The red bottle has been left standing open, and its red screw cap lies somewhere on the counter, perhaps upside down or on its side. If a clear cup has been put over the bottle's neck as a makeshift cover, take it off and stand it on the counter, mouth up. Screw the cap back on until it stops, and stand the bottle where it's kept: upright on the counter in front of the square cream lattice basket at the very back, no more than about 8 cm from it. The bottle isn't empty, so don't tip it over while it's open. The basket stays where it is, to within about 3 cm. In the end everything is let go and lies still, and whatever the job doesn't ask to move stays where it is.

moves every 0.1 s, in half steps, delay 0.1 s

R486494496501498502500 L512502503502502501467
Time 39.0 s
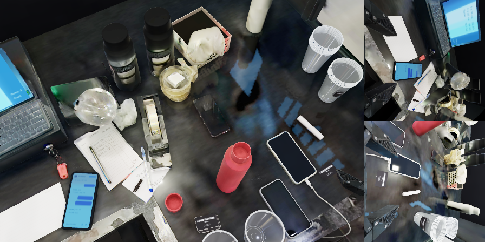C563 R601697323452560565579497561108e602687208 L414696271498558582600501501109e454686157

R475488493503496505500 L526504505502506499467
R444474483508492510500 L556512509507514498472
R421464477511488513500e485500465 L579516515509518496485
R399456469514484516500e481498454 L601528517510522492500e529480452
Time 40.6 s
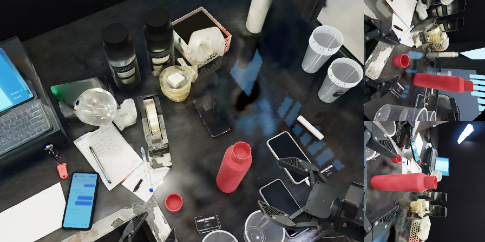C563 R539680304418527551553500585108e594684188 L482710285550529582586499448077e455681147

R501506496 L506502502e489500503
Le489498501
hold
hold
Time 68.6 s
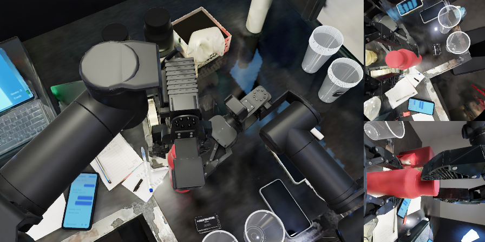C563 R490681307424527441439499579060e589667272 L495660311498600500400498492070e441600255

Re515482512 L498474501502498501525e506466493
L489464501501498502515
R503496505502502501490 L476460498500492500506
R506494508502506501490 L464464495501486498500
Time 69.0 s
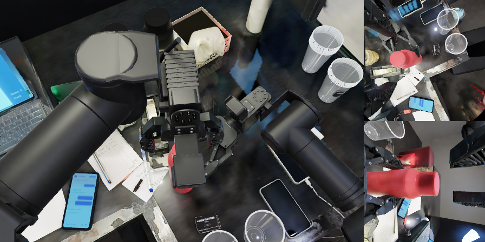C563 R491682307424527441439500579060e592665273 L494655311498600500400498491108e441595253

R521488516502516501490 L443476487502482501500
R535484524499526502490 L428488481502478501500e441468455
R556482538499538502490e593494461 L421496479500474500500e437470450
R567482545500548500490e605492447 L414498479500474500500
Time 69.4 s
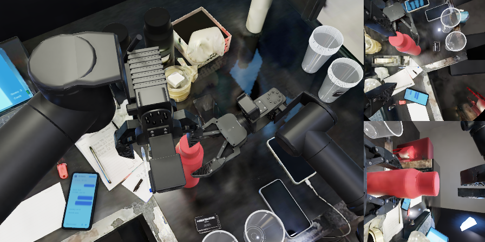C563 R495680312415527454452500588060e600665269 L483650308499600500402499478109e431591247

R571486554502550499490 L427502480500478500500
R565486559502550501490 L436502483500480500500
R555490573500552500490 L458500487500486500500
R546492585500552500490 L471500492500490500500
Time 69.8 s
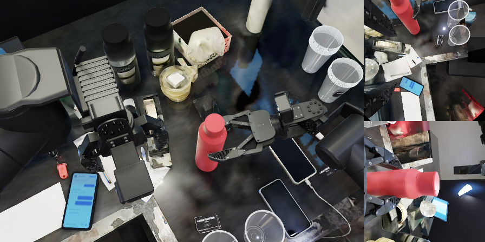C563 R508677325404527489488500599060e617664259 L469650304499600500407499464109e421589239

R539492593502550501490 L486502496e497482487
R536492597502550501490 L494502500e504480493
R533492600502552501490e483528485 L496498501
R532490597501550502490e470534490
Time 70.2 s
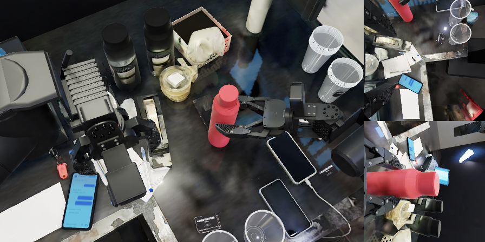C563 R517677346408529526527499596060e620665255 L466651303499600499408499462109e420587236

R530484599501550504490
R533484602503552503490
R529480601504552501490
R529478601503550503490 Le505486495
